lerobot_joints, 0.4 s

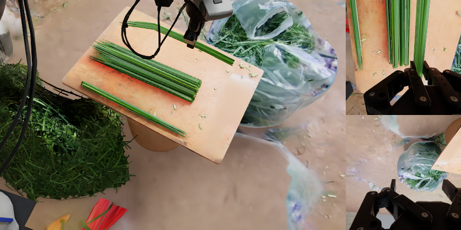R joints -3 -62 -6 -160 -2 126 -7, 353 -432 395, 48 0 -88, -3 100 -2, 87. L joints -2 36 -36 -90 23 117 53, 590 31 178, -1 0 -100, 99 -11 -1, 17. Camera 1 -11 854, 46 3 -89, 29 -95 11
{"right_j1.pos": -3.3, "right_j2.pos": -62.4, "right_j3.pos": -5.7, "right_j4.pos": -160.4, "right_j5.pos": -2.2, "right_j6.pos": 126.5, "right_j7.pos": -7.2, "right_grip.pos": 100, "left_j1.pos": -1.6, "left_j2.pos": 35.7, "left_j3.pos": -36.4, "left_j4.pos": -89.8, "left_j5.pos": 23.3, "left_j6.pos": 117.1, "left_j7.pos": 53.4, "left_grip.pos": 20}

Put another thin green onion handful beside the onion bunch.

{"right_j1.pos": -3.3, "right_j2.pos": -62.4, "right_j3.pos": -5.7, "right_j4.pos": -160.4, "right_j5.pos": -2.2, "right_j6.pos": 126.5, "right_j7.pos": -7.2, "right_grip.pos": 100, "left_j1.pos": 0.1, "left_j2.pos": 38.3, "left_j3.pos": -34.2, "left_j4.pos": -92.4, "left_j5.pos": 24.7, "left_j6.pos": 122.3, "left_j7.pos": 55.3, "left_grip.pos": 0}
